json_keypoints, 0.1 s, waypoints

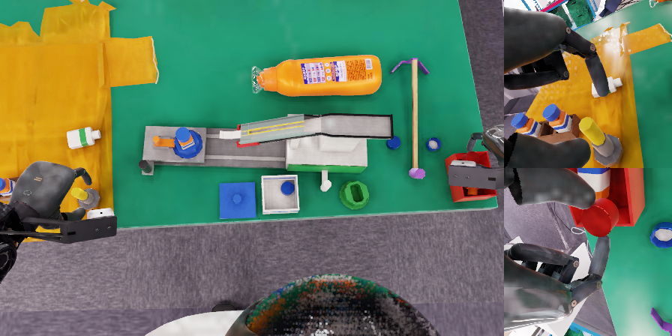R 392 -464 73, 2 15 -99, 98 18 5, 28, tips 26 125 113, 34 127 152, 23 95 76, -2 102 77, -25 106 74. L 308 335 133, 6 -16 -99, -98 16 -9, 45, tips 48 -119 121, 48 -137 149, 20 -97 66, 0 -104 68, -17 -108 66. Camera 145 9 985, 24 0 -97, -1 -100 0
{"right": {"points": [389.1, -481.8, 192.0, 368.3, -468.0, 72.3, 415.3, -459.2, 74.7], "thumb": [26.3, 125.3, 112.7], "index": [34.2, 127.0, 152.0], "middle": [22.7, 95.4, 75.8], "ring": [-2.4, 101.6, 77.4], "little": [-24.8, 105.6, 74.0]}, "left": {"points": [300.8, 353.6, 251.1, 276.2, 339.9, 130.0, 340.1, 329.5, 135.7], "thumb": [48.1, -119.0, 121.0], "index": [48.5, -137.1, 148.8], "middle": [20.3, -97.4, 66.0], "ring": [0.2, -104.3, 67.6], "little": [-16.5, -108.3, 65.7]}}

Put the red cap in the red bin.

{"right": {"points": [388.0, -480.6, 182.2, 369.6, -466.3, 62.6, 411.4, -458.6, 64.7], "thumb": [26.3, 125.2, 113.0], "index": [34.2, 127.5, 152.2]}, "left": {"points": [299.9, 353.2, 250.5, 272.9, 339.7, 129.2, 341.6, 328.8, 135.2], "thumb": [48.0, -119.3, 120.6], "index": [48.4, -136.1, 148.5], "ring": [0.2, -104.3, 67.5]}}
